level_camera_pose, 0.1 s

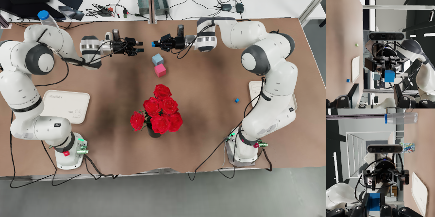R -33 937 798, -100 -1 -6, -1 100 1, 19. L -118 958 791, 100 1 4, 1 -100 2, 55. Camera 1227, 1 93 38, 100 -1 0
R492734450400499494499600501019 L471740448600501504501400502055

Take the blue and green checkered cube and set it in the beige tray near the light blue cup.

R490736450400500494500600500000 L472739449600500505500400500055
